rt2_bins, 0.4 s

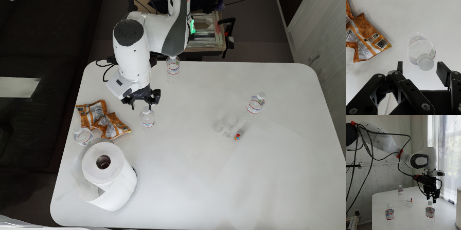R 605 -149 217, 1 -4 -100, 0 100 -4, 57. Camera 1000 -37 924, -45 0 -89, 1 100 0

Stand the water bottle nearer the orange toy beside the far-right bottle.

0 128 128 127 127 128 128 89
